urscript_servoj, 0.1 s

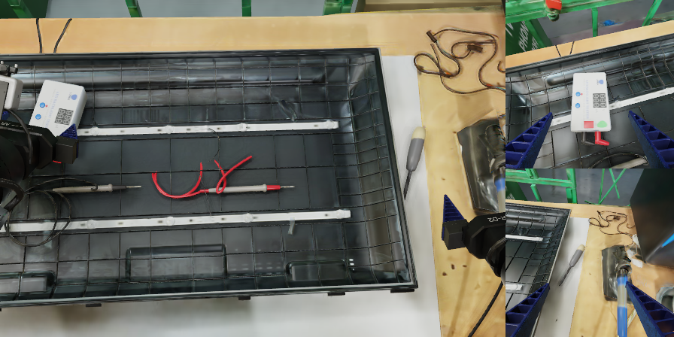R joints 1 -48 -12 -127 -50 61 -86, 434 -321 161, 77 21 -60, 26 -96 0, 103. L joints -12 55 -2 -115 38 65 66, 481 346 139, 72 -2 -70, -7 -100 -5, 102. Camera 142 -21 1063, 31 4 -95, 11 -99 0
servoj([0.0247, -0.8292, -0.2156, -2.2085, -0.8767, 1.0599, -1.5055]) # right
rq_move(0) # right
servoj([-0.2141, 0.9633, -0.0396, -2.0118, 0.6576, 1.1348, 1.1466]) # left
rq_move(3) # left

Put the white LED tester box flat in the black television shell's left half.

halt
